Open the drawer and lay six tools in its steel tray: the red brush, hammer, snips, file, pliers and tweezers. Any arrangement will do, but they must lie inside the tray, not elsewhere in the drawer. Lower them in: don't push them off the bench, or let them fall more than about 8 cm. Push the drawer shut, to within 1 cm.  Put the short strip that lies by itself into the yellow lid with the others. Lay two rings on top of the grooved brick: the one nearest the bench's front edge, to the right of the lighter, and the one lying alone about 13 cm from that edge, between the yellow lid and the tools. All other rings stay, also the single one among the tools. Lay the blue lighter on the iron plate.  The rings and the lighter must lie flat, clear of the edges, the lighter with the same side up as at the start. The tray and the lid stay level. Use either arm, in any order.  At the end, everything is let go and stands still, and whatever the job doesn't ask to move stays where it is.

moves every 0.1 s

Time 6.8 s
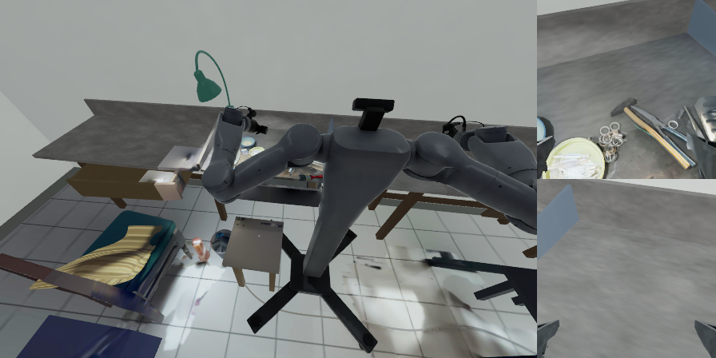C546 R689640449480557580597502523082e680606323 L490642477542558570587498450083e463616356

L504499501e499500502
L514498506500503498500e497499509
L530496511499506495500e493498519
L543494514498508494500e491497528
L553493515496511494500e489494536
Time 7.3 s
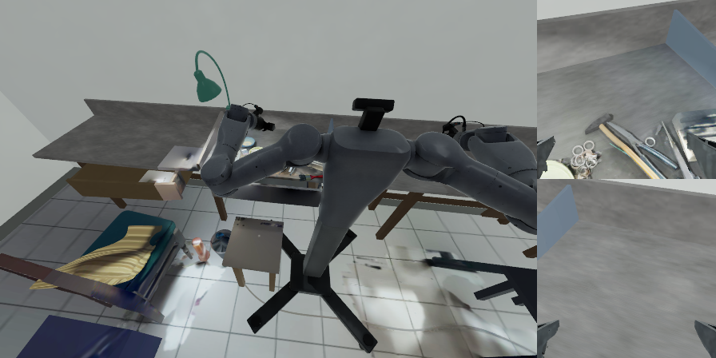C546 R689640449480557580597502523082e680606323 L503640481552556565582490443083e461614364

L562492513495513494500e489488543
L565493509493513495500e490482547
L565496503490513498500e493476549
L561499498489513501500e496468551
L554502492488511505500e501460548
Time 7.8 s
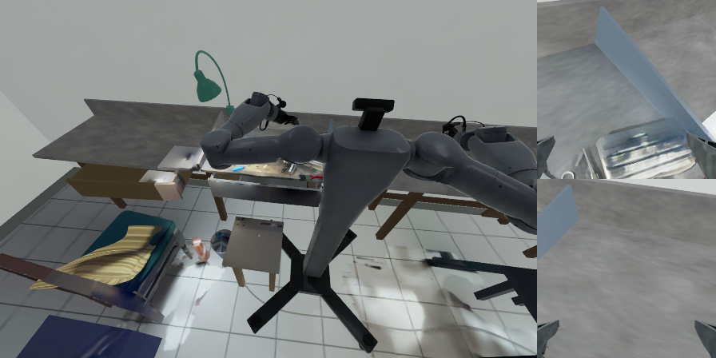C546 R689640449480557580597502523082e680606323 L535638483567561542567474430083e458603387

L541509488486509510500e506453545
L528513484485507514500e511447540
L511514485485502516500e516440531
L492512487486498520500e520434521
L477509490489495522500e524436512
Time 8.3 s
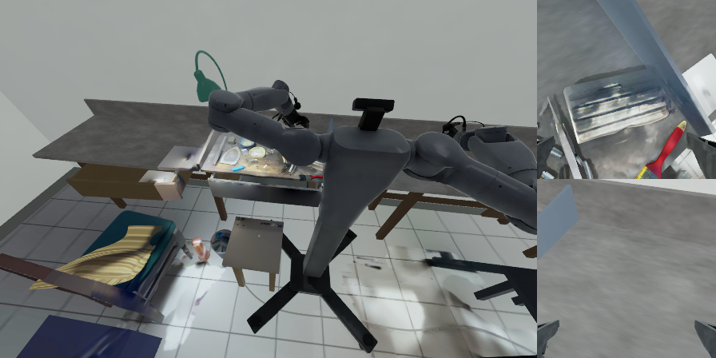C546 R689640449480557580597502523082e680606323 L543644475550585519571472435083e464576402

L465505492490491523500e527439503
L455499493492488522500e529443495
L451492495494486520500e530448488
L449487495496484519500e530455484
L450483495497485517500e528462482
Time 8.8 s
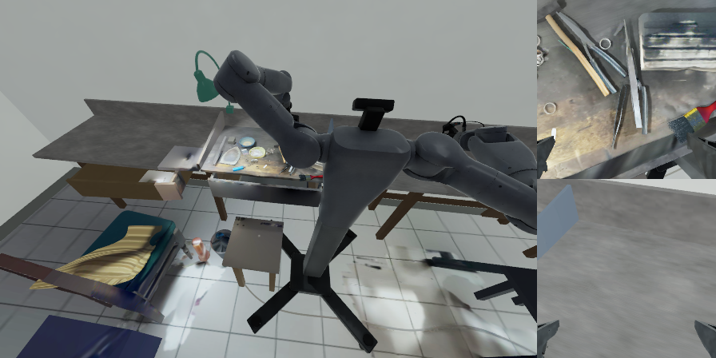C546 R689640449480557580597502523082e680606323 L521642471514598513590492457083e478550399

L456481494498486514500e525469481
L463481496500487510500e521476483
L473485496501491507500e516483486
L483491498500494505500e509491491
L493496499500498502500e504496497
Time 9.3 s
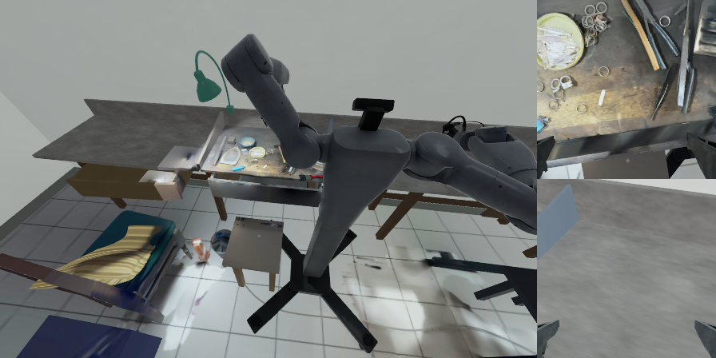C546 R689640449480557580597502523082e680606323 L508636469499599513596505473083e486541393

L498498500
hold
hold
hold
hold
L496514494499498500460
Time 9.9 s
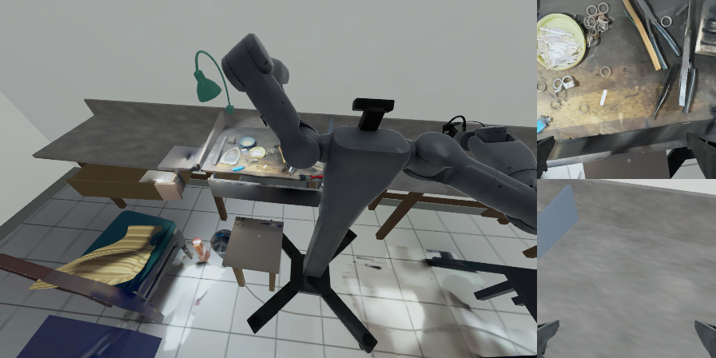C546 R689640449480557580597502523082e680606323 L507636469499599514596505474075e487540393

L492527487498497500460
L487543477495496500472e503500508
L485553474494496499491e502502514
L483558470493495500500
L484559469494495499500
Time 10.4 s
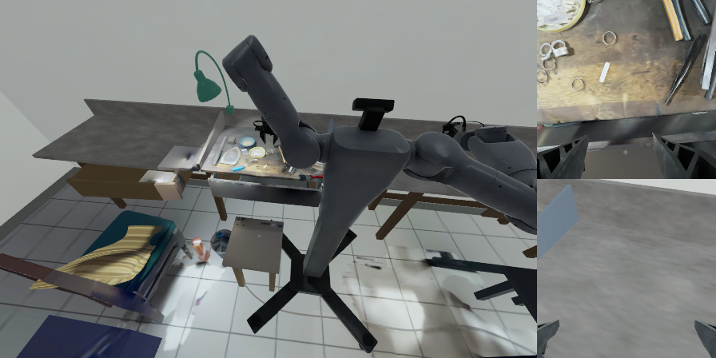C546 R689640449480557580597502523082e680606323 L500659459498600508598503480040e485543398

L485560469494495498500
L486561470493495498500e484525525
L490559475494496499500e485529527
L492556480496498500500
L497543488
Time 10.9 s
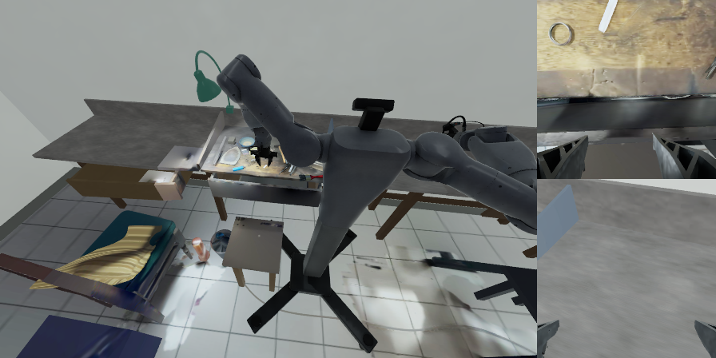C546 R689640449480557580597502523082e680606323 L494687448499600501599501486040e477556409

L500531493
L501515498
L501505499
hold
hold
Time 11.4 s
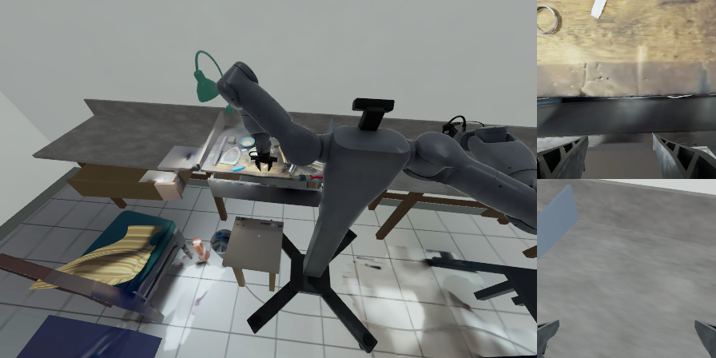C546 R689640449480557580597502523082e680606323 L494693447500600500599500486040e475562412

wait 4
L500514499
L500527499
L500537497
L501542498
L501538497
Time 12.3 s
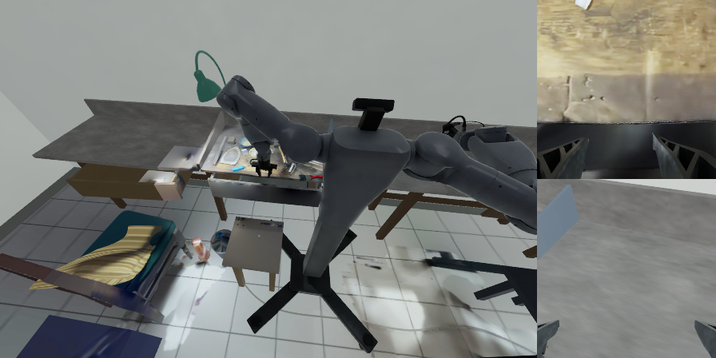C546 R689640449480557580597502523082e680606323 L494708447500600500599501486040e472573417

L500532496
L498518483
L496506468
L496501457
L495500451
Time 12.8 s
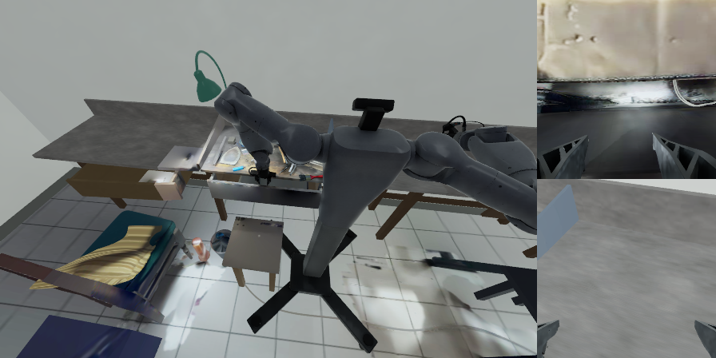C546 R689640449480557580597502523082e680606323 L493714438499600503599501486040e470577416

L494501444497499499500
L494501445497499499500
L494500448
L494499449
L494500449
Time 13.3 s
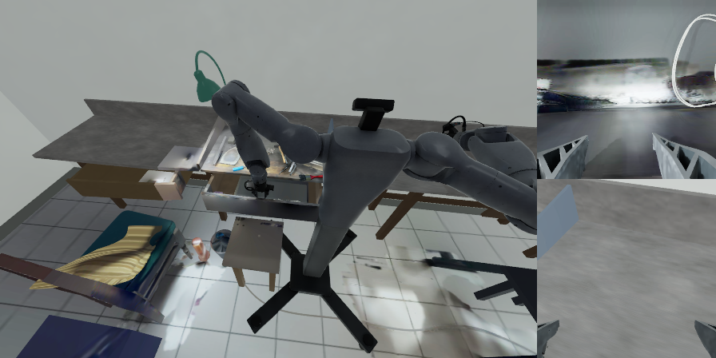C546 R689640449480557580597502523082e680606323 L490714414500600503599500486040e469573413

L494500449
L495499460
L496499470497500501500
L499489493
L501479511
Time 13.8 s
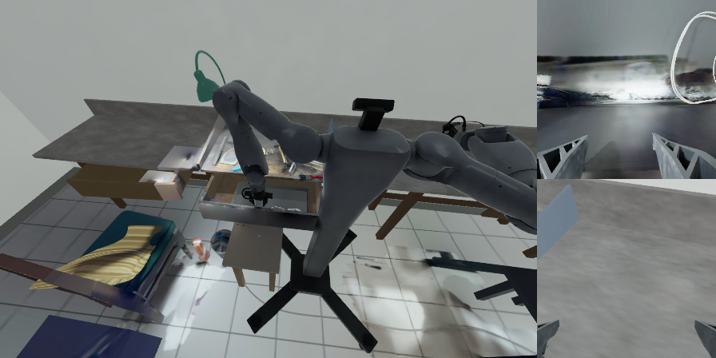C546 R689640449480557580597502523082e680606323 L488712402500600500599500487040e471570413

L498465522
L494455525
L492457523
L492463521
L496480511
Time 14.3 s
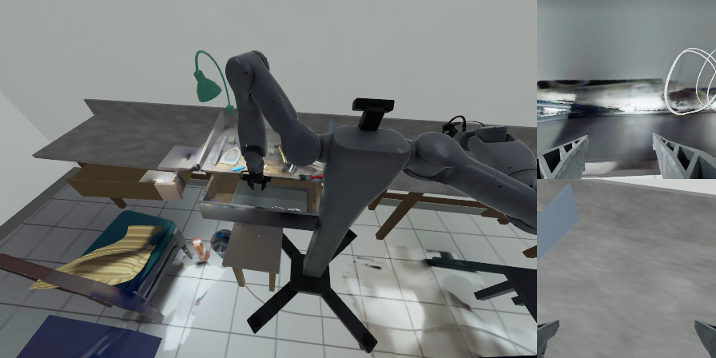C546 R689640449480557580597502523082e680606323 L486694413500600500599500486040e485551413

L497493504
L500499498
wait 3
L493499512501508498493
L485498526503516497493
L472497544506523498500
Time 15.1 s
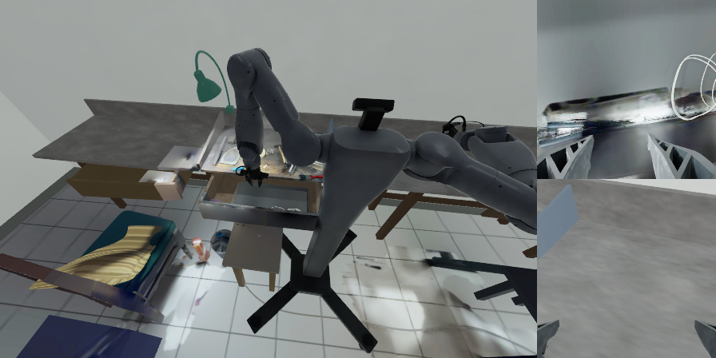C546 R689640449480557580597502523082e680606323 L482692420504600502595497470034e486550413

L469497553507529496500
L465497559508531496500
L465498558507532496500
L465498559507532495500
L465498559508531495500
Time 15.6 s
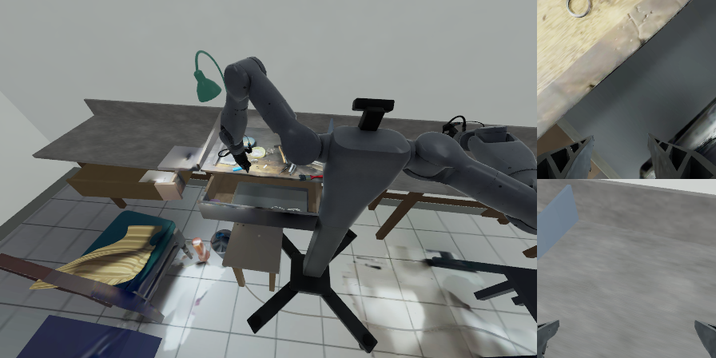C546 R689640449480557580597502523082e680606323 L466690448517598508561496421034e481558417

L466501555508529496500
L469504551507527496500
L479513535504514498500
L487520520502503500500
L496514505
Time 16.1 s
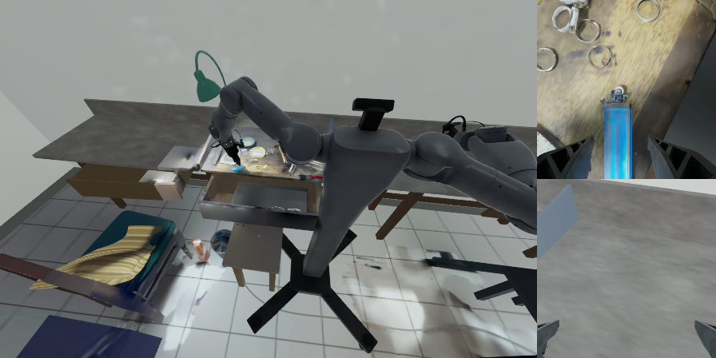C546 R689640449480557580597502523082e680606323 L456694466524597509535500406034e475574421

L499505501
hold
hold
L499511502
L497522502500501500500
L497521500
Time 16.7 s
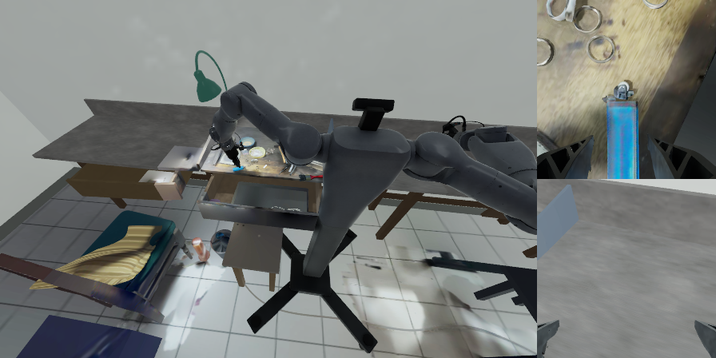C546 R689640449480557580597502523082e680606323 L455700466524597509534500406034e474578423

L499516499
L500508501500500500466
L500503500500500500466
L500500501500500500479
L500500501500500500479
L500491501500500500479
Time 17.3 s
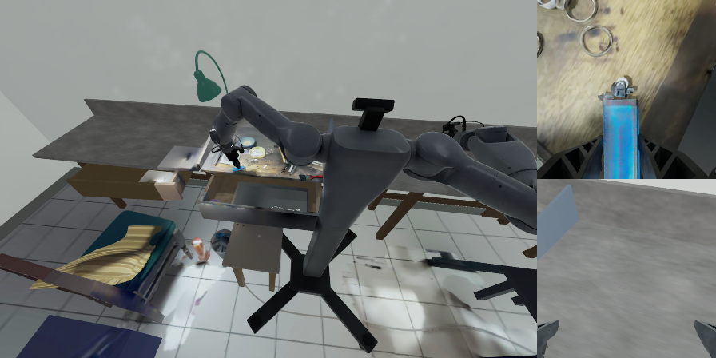C546 R689640449480557580597502523082e680606323 L455702466524597508534500406021e474580424

L500482500
L500473501
L500468501
L499479502
L499492502
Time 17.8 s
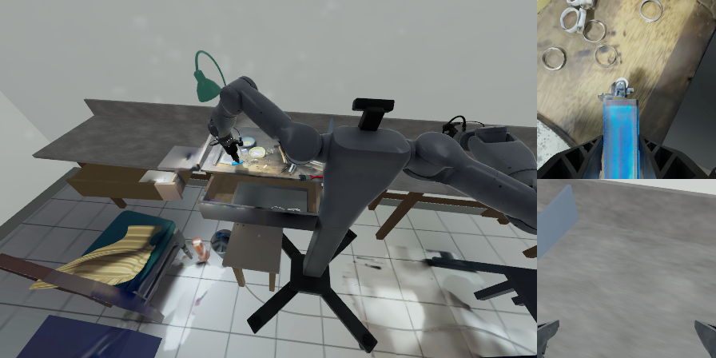C546 R689640449480557580597502523082e680606323 L455692467524597509534500406021e475573421

hold
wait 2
L493500511500490500490
L486500523500481500490
L478501536501472500490
L473501544501465500490
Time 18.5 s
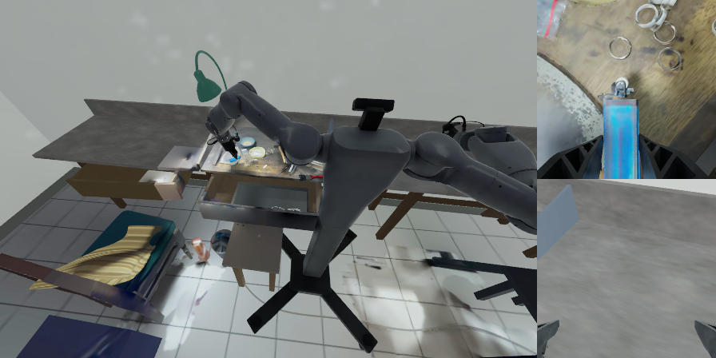C546 R689640449480557580597502523082e680606323 L448691478520597516563499423021e474579423

L472505545501468500490
L473509543500473501490
L482518524499485501490
L493524509
L498521500
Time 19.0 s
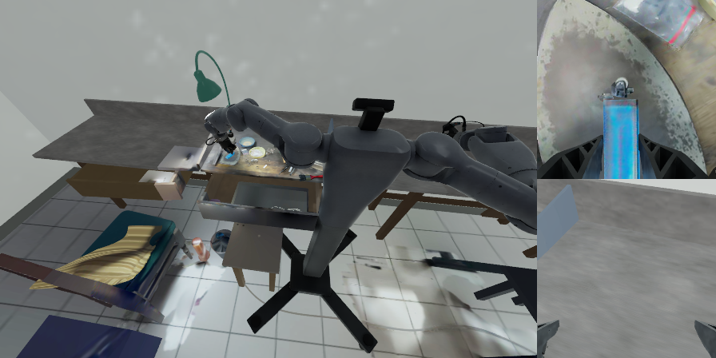C546 R689640449480557580597502523082e680606323 L440698492514597521584499446021e476596429

L499514500
L500507501501501500514
L500502500501501500512
L499500501500500500509
hold
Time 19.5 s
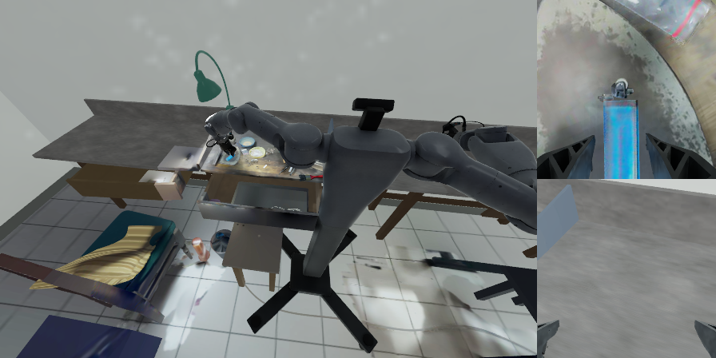C546 R689640449480557580597502523082e680606323 L440700492514597521584499446032e477599430

hold
hold
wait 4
L500488500500500501500
L500476500499500501500
L516470493497500502500
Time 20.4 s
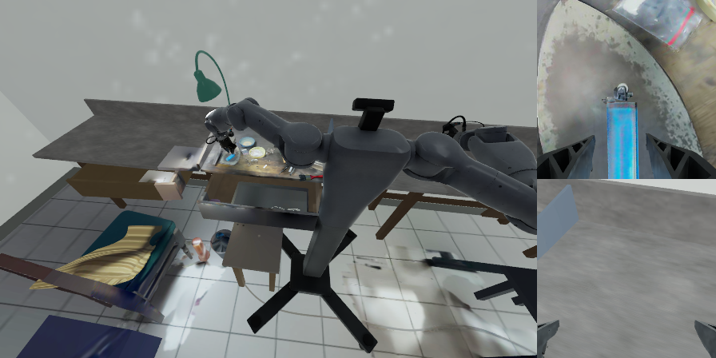C546 R689640449480557580597502523082e680606323 L440695491512597519584500446032e477592429

L532473482494500504500
L553482477494500503500
L561490474494501504500
L564497468492501503500
L563498468492501504500
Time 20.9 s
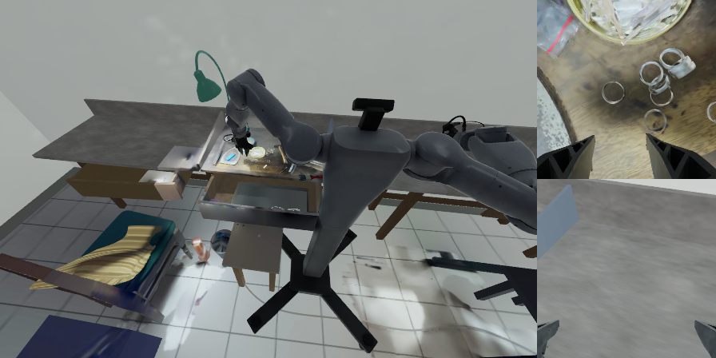C546 R689640449480557580597502523082e680606323 L466690478504600507585501447032e481568426

L557505470493501504500
L554511472493501503500
L534518482496501501500
L517523491
L504516495
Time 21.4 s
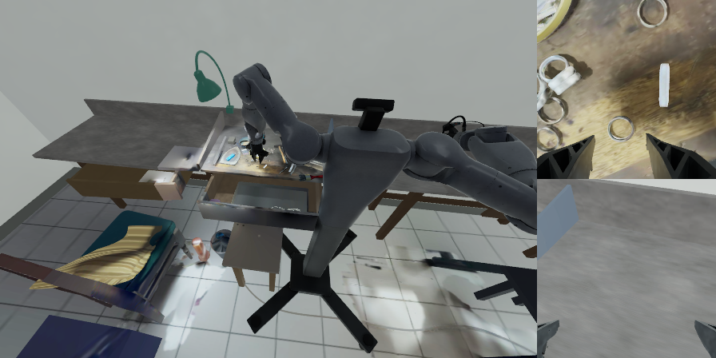C546 R689640449480557580597502523082e680606323 L484697469500600500584500446032e486565428

L502506498
hold
hold
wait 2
L498509500
L496518500
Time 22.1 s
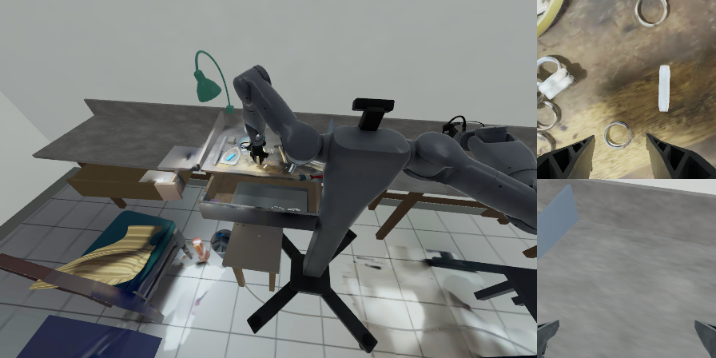C546 R689640449480557580597502523082e680606323 L484700469500600500584500446032e486567429

L496517499
L498513499
L500506500500500500467
L500502499500500500467
L500501499500500500480
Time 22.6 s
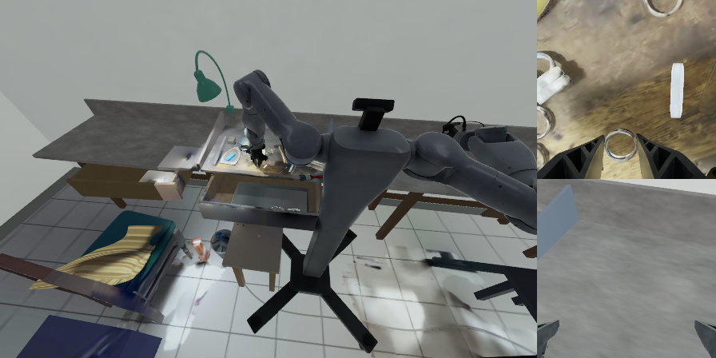C546 R689640449480557580597502523082e680606323 L483704469500600500584500446020e486570431

L500501500500500500481
L500489500500500500480
L500478499
L500467499
L500461500
L500475501
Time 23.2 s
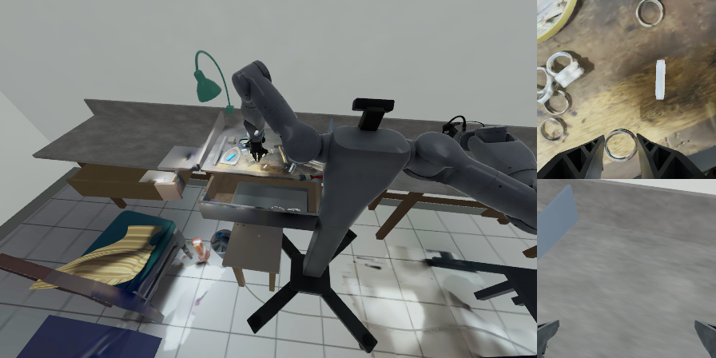C546 R689640449480557580597502523082e680606323 L483691470500600500584500446020e486563426

L499491500
L499499497
L499500498
hold
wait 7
L515499501500504500490
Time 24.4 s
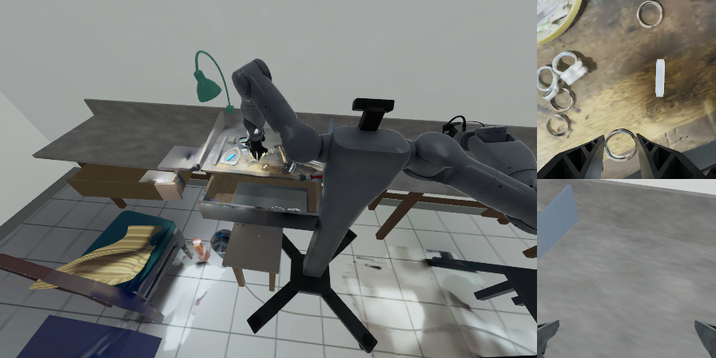C546 R689640449480557580597502523082e680606323 L484690469500600500584500445020e487561426

L530499503500507500490
L550498507500511500490
L560498508500514500490
L566498508500516499490
L565498507500516500490
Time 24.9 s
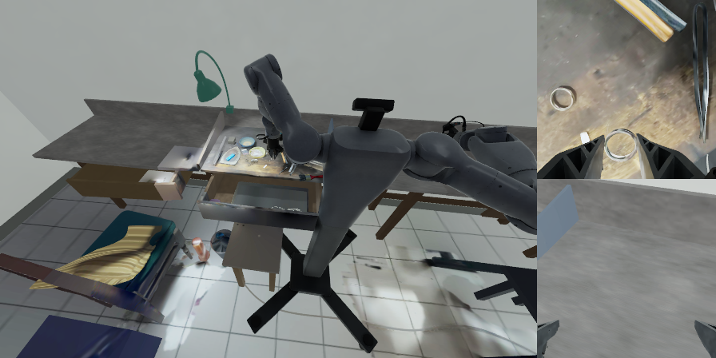C546 R689640449480557580597502523082e680606323 L510689472500600500570500429020e497559432

L566499507500515500490
L567499507500515500490
L566499507500516500490
L566498509501516500490
L566498509500515499490
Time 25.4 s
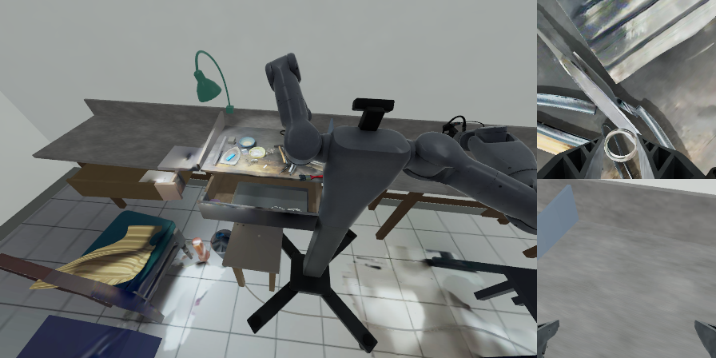C546 R689640449480557580597502523082e680606323 L542688476499600500549500413020e516560439

L567498508500515499490
L565500509501515500490
L564501508500515500490
L545510505500508499490
L527518504
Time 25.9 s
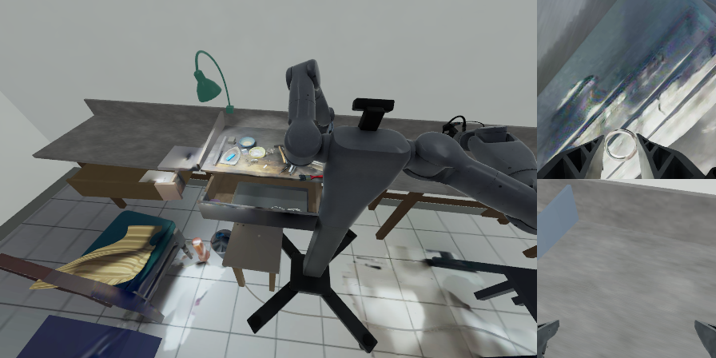C546 R689640449480557580597502523082e680606323 L569690479500600500530500405020e533566444

L510518501
L505514501
L502507501501500500514
L502502501501500500512
L501500501500500500509
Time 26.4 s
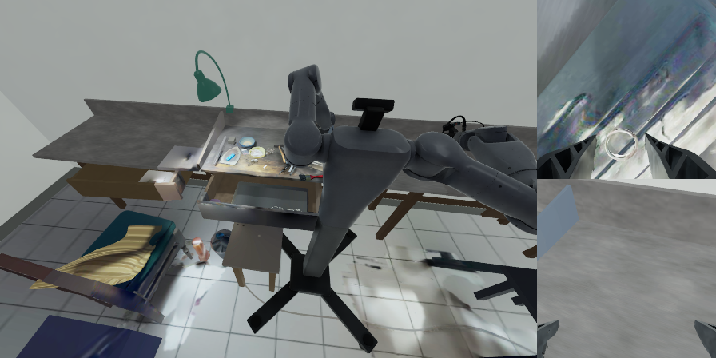C546 R689640449480557580597502523082e680606323 L571695479500600500530500405030e535570445

hold
hold
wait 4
L501490500500501500500
L501481500500502500500
L500481485501505499500
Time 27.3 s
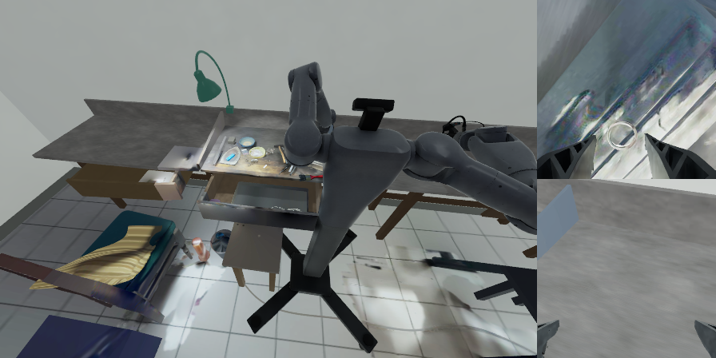C546 R689640449480557580597502523082e680606323 L571691478499600500528500404030e535567444

L498486468500507499500
L496493451499509500500
L497498445500510499500
L497504445499510499500
L497507450499509500500
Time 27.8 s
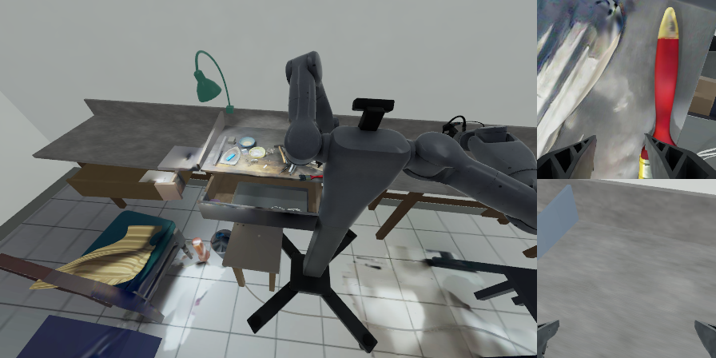C546 R689640449480557580597502523082e680606323 L569690455500600500512500401030e532559440

L498511467500505500500
L500515481
L500510492
L500504495
hold
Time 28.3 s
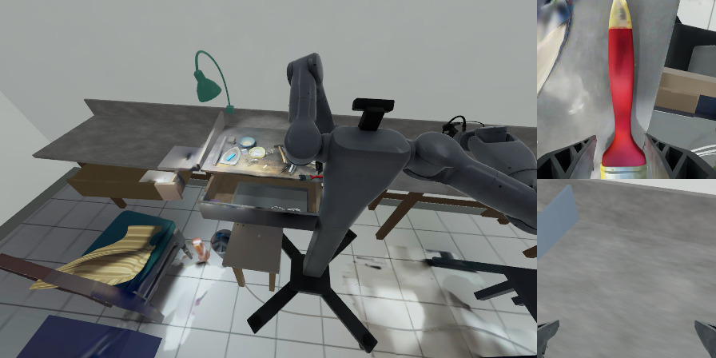C546 R689640449480557580597502523082e680606323 L569694448500600500509500400030e534561441

hold
L501509499
L502517499500501500500
L501519500
L501518501
L500513500
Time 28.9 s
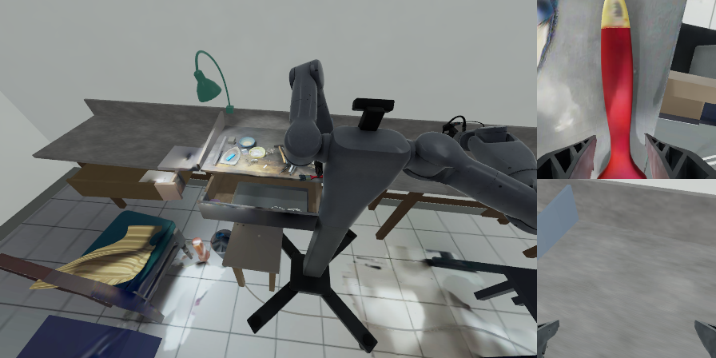C546 R689640449480557580597502523082e680606323 L569701448500600500508500400030e536566443

L500509500
L500504501500500499469
L500502501500500499469
L500500501500500500483
L500500501500500500485
L500488500500499500485
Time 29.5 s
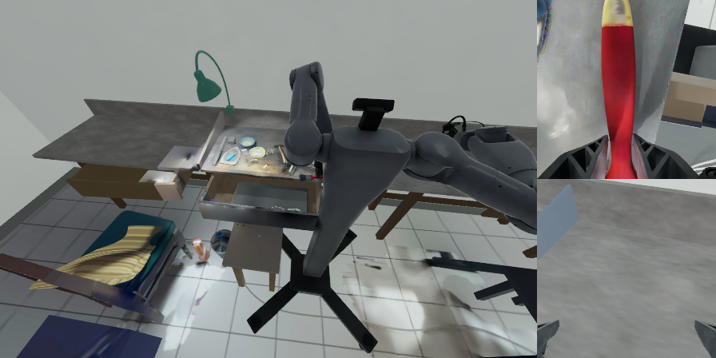C546 R689640449480557580597502523082e680606323 L569702448500600500508500400016e536566443

L500476500500499500485
L501463501
L501457502
L502472503
L502490502
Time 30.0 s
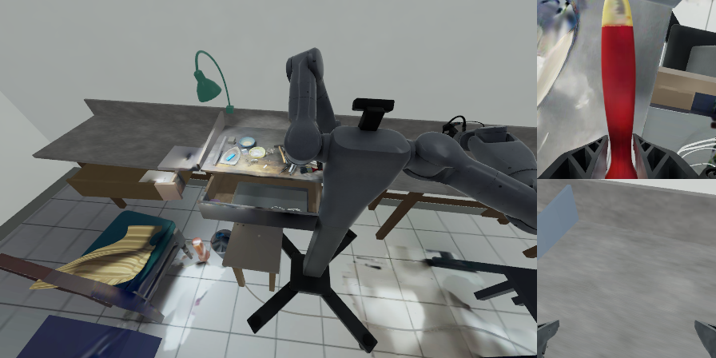C546 R689640449480557580597502523082e680606323 L569688448500600500508500400016e532556438

hold
hold
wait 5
L487500492500503500490
L473500485501505500490
L455501477501506500490
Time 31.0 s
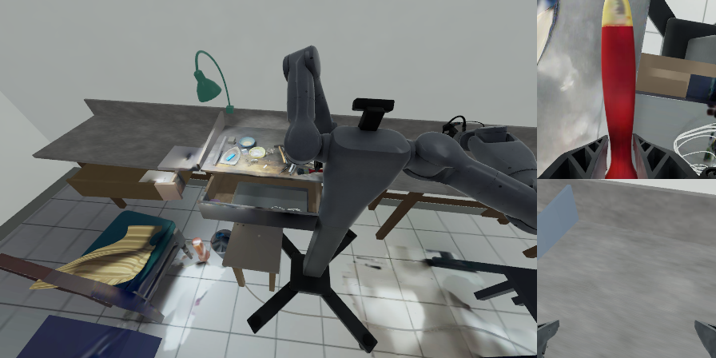C546 R689640449480557580597502523082e680606323 L562688444500600501502501400016e528554436

L446501471501508500490
L441502468501508501490
L440502467501508501490
L448520471501506500490
L456537475500503500490
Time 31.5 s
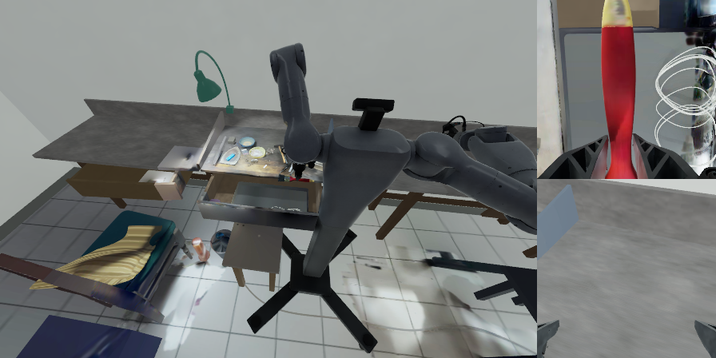C546 R689640449480557580597502523082e680606323 L536693430502600505487506401016e517554435

L472554482
L487564491
L496568497
L500567497
L500557497
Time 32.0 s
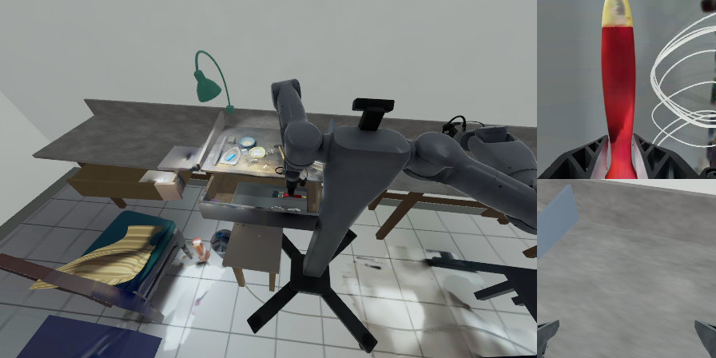C546 R689640449480557580597502523082e680606323 L530724428500600504487504401016e518584449

L501547498
L501534500
L501525500
L501513500500501500514
L498504500500502501512
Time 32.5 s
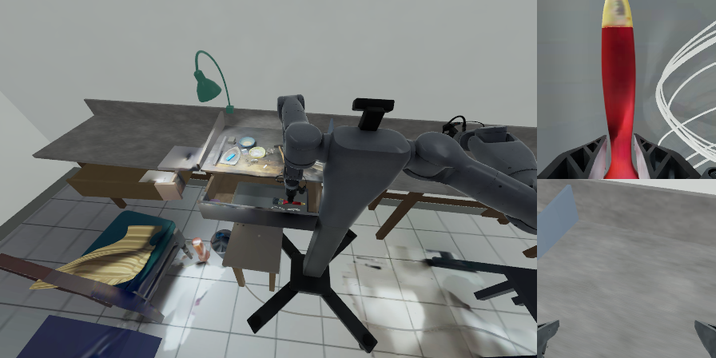C546 R689640449480557580597502523082e680606323 L531737427501600503487503401021e524598451

L498501501501500501509
hold
hold
hold
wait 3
L500487500
